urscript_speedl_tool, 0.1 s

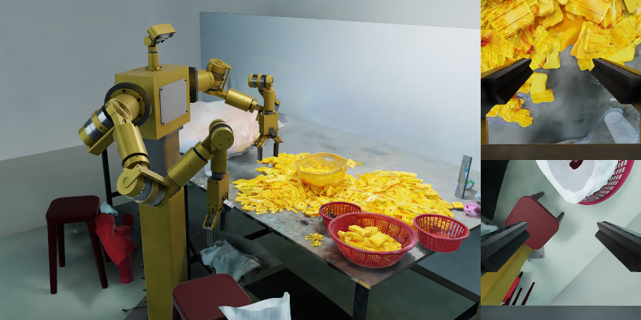R -75 756 1319, -4 100 2, -35 0 -94, 90. L 134 760 2102, 0 100 0, -84 0 -54, 81. Camera 873, 0 34 94, 100 0 0

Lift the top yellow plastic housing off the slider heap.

speedl(in_tool([0.000, 0.000, 0.000, 0.00, 0.00, 0.00]), a=5) # right
rq_move(2) # right
speedl(in_tool([0.036, 0.048, 0.010, 0.00, 0.00, 0.28]), a=5) # left
rq_move(30) # left
